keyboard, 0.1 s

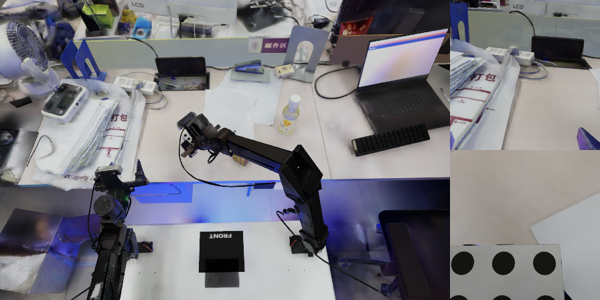R -132 843 500, -45 75 48, 72 -1 69, 56. L -349 793 380, -7 8 100, 99 -9 7, 88. Camera 951, -2 88 48, 100 2 0

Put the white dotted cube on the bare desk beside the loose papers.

R> a24 f8 w3 q2 x41
